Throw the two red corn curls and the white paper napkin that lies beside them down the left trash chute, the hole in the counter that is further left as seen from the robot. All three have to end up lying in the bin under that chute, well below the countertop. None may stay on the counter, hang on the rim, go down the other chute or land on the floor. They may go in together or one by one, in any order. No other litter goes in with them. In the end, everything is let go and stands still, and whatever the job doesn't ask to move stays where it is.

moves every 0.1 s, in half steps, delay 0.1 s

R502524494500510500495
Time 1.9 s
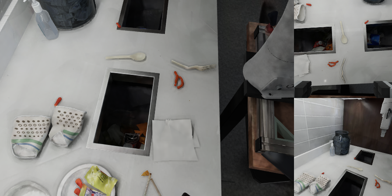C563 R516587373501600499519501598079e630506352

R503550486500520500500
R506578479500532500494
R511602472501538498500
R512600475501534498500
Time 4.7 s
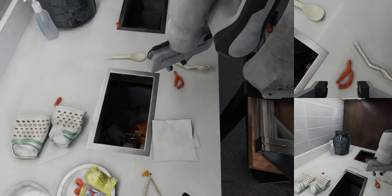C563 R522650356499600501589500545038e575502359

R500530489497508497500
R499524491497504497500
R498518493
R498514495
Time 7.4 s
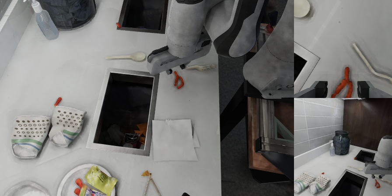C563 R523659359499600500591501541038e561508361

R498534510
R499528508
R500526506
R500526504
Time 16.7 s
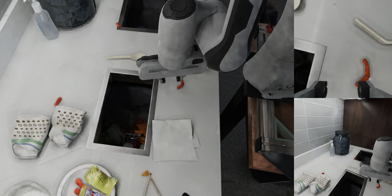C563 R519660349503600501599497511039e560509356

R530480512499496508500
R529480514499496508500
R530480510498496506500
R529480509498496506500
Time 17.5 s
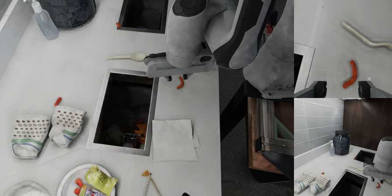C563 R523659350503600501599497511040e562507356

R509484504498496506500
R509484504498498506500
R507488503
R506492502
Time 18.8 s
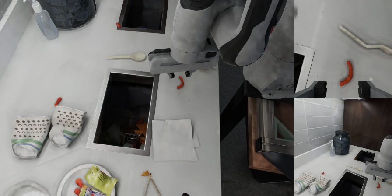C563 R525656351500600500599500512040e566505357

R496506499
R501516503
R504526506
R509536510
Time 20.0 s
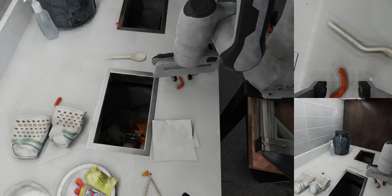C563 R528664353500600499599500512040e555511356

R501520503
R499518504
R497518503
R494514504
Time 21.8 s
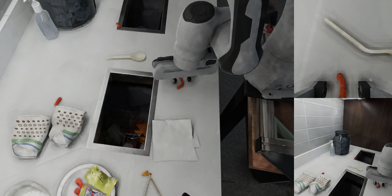C563 R528667353500600500599500512035e550514354

R500500500500500500491
R500500500500500500491
R500500500500500500491
R500500500500500500494
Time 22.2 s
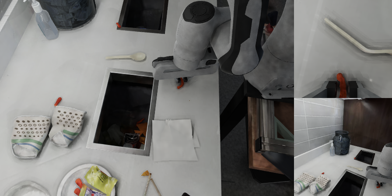C563 R528667353500600500599500512017e550514354

R500500500500500500491
R500500500500500500495
R500500500500500500495
R500500500500500500495
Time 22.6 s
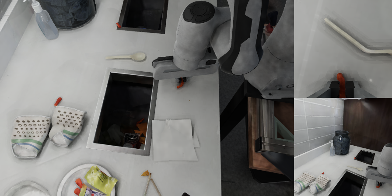C563 R528667353500600500599500512007e550514354

R500500500500500500495
R500500500500500500506
R498478499
R496458499
R481444493500492500500
R467432487500484500500
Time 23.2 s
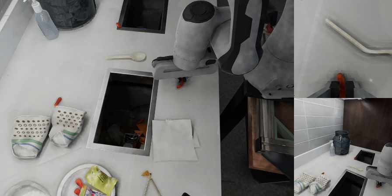C563 R528667353500600500599500513007e552514354

R444440478500472500500
R427454473500462500500
R436470481500466500500
R432484482501464498500
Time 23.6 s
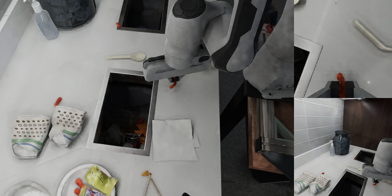C563 R520661349499600500597501525007e558509355

R428494480501462498500
R438498484501466496500
R430504481501464496500
R425510479501460496500
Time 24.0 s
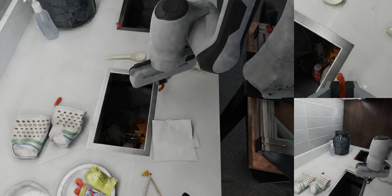C563 R509659346498600500591502540007e557510356

R434510482501464496500
R432510482501466496500
R438508484501468496500
R441506485501468496500
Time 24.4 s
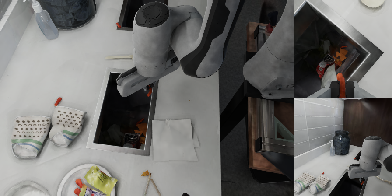C563 R499660342498600500583501555007e553512356

R449504488501472496500
R456502491501476496500
R465502495501480496500
R471500497501484496500
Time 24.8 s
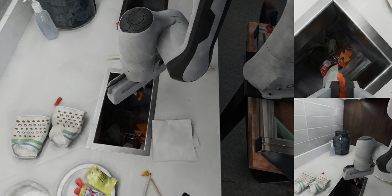C563 R492661339499600500576501565007e549515356

R477500499501486498500
R478498500501486498500
R478498500501486496500
R478496500501486496500
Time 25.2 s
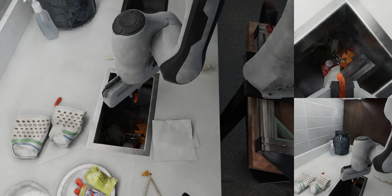C563 R488661338499600499572502569007e547517356

R482496502503488497500
R488496504503492499500
R493496506503494499500
R497496507
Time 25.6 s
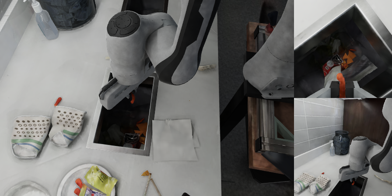C563 R486661337499600499569501572007e546517357

R497494507
R497494507
R498494506
R499496504
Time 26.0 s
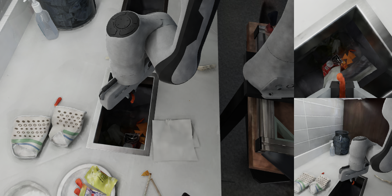C563 R486661338499600500568501573007e546517357

R499496502
hold
hold
hold
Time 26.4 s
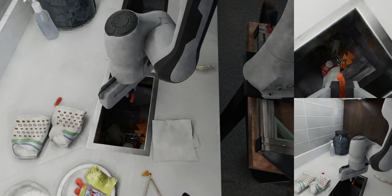C563 R485661338500600500568500574007e546517358

hold
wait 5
R502498501500502500519
R502498501500502500519
R502498501500502500513
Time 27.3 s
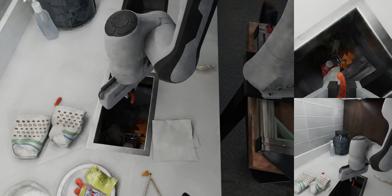C563 R485661338500600500568500574019e546517358

hold
hold
hold
R517494479500488500508
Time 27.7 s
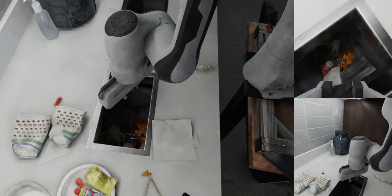C563 R485661338500600500568500573025e546517358

R531492459500478500508
R549488437501464498516
R563484424501456498511
R557484437500460500507
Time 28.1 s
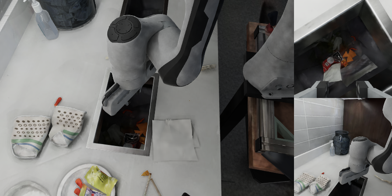C563 R488661332500600500561500579038e547517356

R559482439502458501511
R560482440502456501511
R552486452502460501507
R554484444500458500511
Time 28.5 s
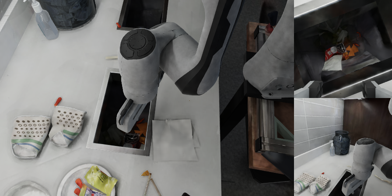C563 R496659322501600500546499589050e550515353

R557484439500456500511
R550486449501460503508
R550486449501462503511
R547488452502462501511
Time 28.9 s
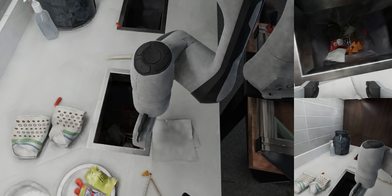C563 R502657313501600500530499595062e552513350

R544488455500464500507
R538488464500468500500
R533490472499472502508
R528492479501476503508
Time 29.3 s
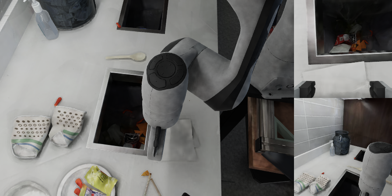C563 R508656305501600500517499599070e554512347

R524492484502480501507
R522494483500482500500
R521494485500482500500
R520494487500482500500
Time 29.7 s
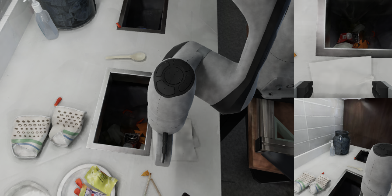C563 R510656302501600501510499600075e555512346

R520494487500482500500
R519494490499484502500
R516494493499488502500
R512494498499490502500
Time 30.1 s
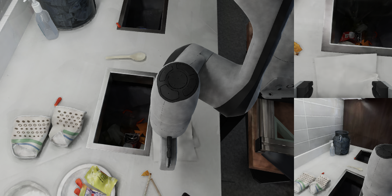C563 R512655300501600501505499600075e556512346

R511496500499490502500
R508496501499492502500
R510496502499492502500
R508496501499494502500
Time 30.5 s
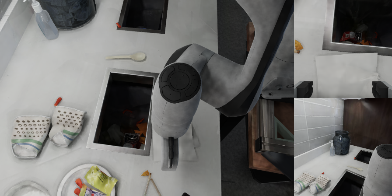C563 R512655300501600501504499600075e556511345

R504496501
hold
hold
hold
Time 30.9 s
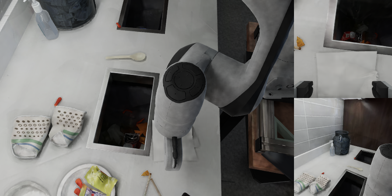C563 R513654300500600501501499600075e558511345

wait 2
R501504498
R501504496
R501504498
R501504498
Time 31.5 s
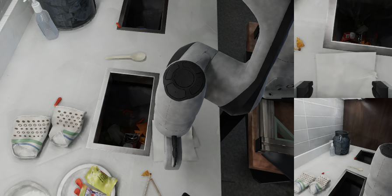C563 R513654300499600501501499600075e558511345

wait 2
R503516499
R504530501501498498500
R507544503
R508554501501496498500
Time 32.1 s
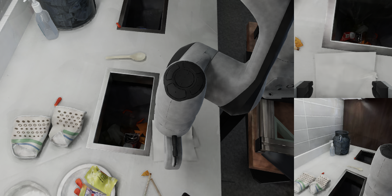C563 R513656301499600501500499600075e557511344

R507556498
R505552498
R500542494
R494534493
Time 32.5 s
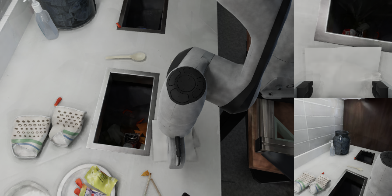C563 R516662302500600501498499600075e553514342

R490530492
R488522491
R490524492
R493524491
